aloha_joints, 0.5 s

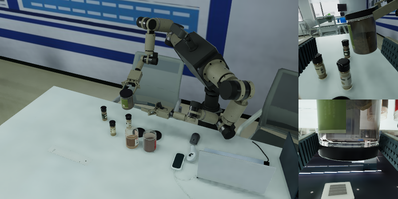R joints 52 105 103 95 147 55 0, 496 -43 221, 60 72 -34, -77 64 0, 70. L joints 43 99 91 109 125 56 58, 434 115 200, 68 -73 -1, -73 -67 -12, 76. Camera 927 1531 1276, -29 -77 -56, -94 35 0
[0.758, 1.728, 1.596, 1.903, 2.179, 0.980, 1.008, 1.00, 0.914, 1.837, 1.803, 1.658, 2.566, 0.961, 0.002, 0.93]

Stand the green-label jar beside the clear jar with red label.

[0.745, 1.839, 1.595, 1.907, 2.302, 0.987, 0.927, 1.00, 0.930, 1.847, 1.887, 1.619, 2.598, 0.874, -0.042, 0.41]
